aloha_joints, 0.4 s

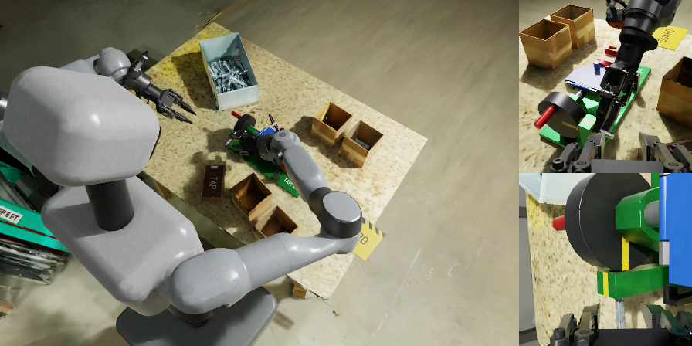R joints 20 63 -76 80 164 -30 12, 494 170 88, 0 82 -58, -1 -58 -82, 45. L joints 96 -8 -64 -109 -51 23 57, 414 266 227, 35 -73 -59, -90 -43 0, 39. Camera -47 -406 1143, 41 33 -85, 63 -77 0
[1.668, -0.132, -1.124, -1.897, -0.885, 0.395, 0.990, 0.43, 0.346, 1.093, -1.321, 1.398, 2.855, -0.520, 0.209, 0.50]

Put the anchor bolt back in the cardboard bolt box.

[1.668, -0.132, -1.124, -1.897, -0.885, 0.395, 0.990, 0.44, 0.345, 1.093, -1.319, 1.402, 2.856, -0.522, 0.205, 0.46]
